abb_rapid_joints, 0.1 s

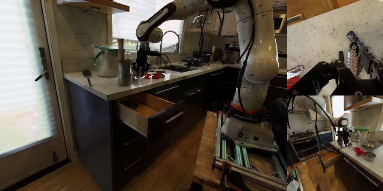R joints -7 19 -5 -105 7 125 17, 627 -112 53, 2 7 -100, 55 83 7, 32. Camera 135 741 267, 44 -83 -35, -87 -49 6
MoveAbsJ [-6.6,19.2,-5.4,-104.7,7.1,125.2,17.5], vmax, fine, tool0;
g_MoveTo 32.0;

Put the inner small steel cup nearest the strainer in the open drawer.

MoveAbsJ [-6.6,19.2,-5.0,-106.5,7.6,128.4,16.8], vmax, fine, tool0;
g_MoveTo 31.7;
